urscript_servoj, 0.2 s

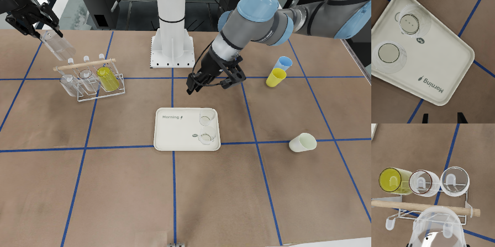R joints 43 -125 144 -62 122 48, 236 -457 274, 3 20 -98, 24 -95 -18, 66. L joints -40 -126 -105 -104 -123 -104, 459 75 233, 5 -39 -92, 52 -78 36, 40. Camera 807 4 704, -41 7 -91, 6 100 5
servoj([0.7549, -2.1850, 2.5163, -1.0767, 2.1340, 0.8380]) # right
rq_move(62) # right
servoj([-0.7023, -2.1999, -1.8293, -1.8068, -2.1416, -1.8153]) # left
rq_move(140) # left

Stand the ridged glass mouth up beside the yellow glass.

servoj([0.9398, -2.0648, 2.4026, -0.8141, 2.3681, 0.9801]) # right
rq_move(179) # right
servoj([-0.7100, -2.1920, -1.8364, -2.0899, -2.1844, -1.8711]) # left
rq_move(162) # left
